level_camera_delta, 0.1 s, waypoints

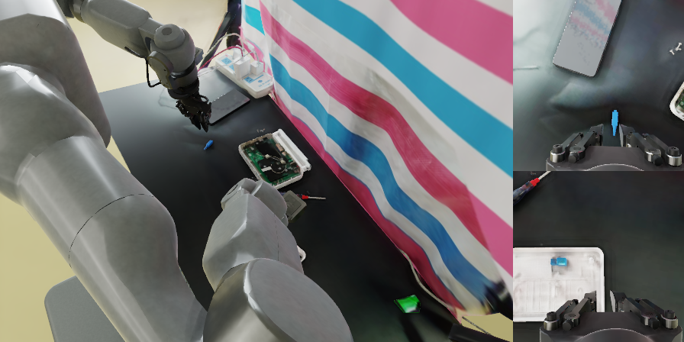R 63 803 404, 21 96 21, 69 0 -72, 20. L -149 796 813, 12 98 18, 88 -2 -47, 23. Camera 867, 0 77 64, 100 0 0

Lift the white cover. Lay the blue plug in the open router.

R500500500500500500501 L505506498499498502499
